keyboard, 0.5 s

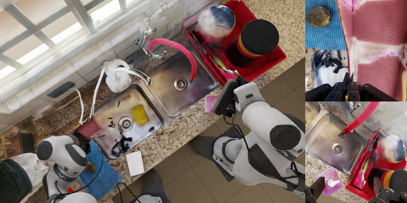R 292 784 168, -7 85 52, 39 -45 80, 88. L -338 1068 -42, 12 99 5, -61 3 79, 3. Camera 1214, 0 99 16, 100 0 0

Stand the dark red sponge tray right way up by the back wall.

R> d58 r7 w19 k5 e8 j4 L> a44 f9 w35 i1 e1 j1 x3
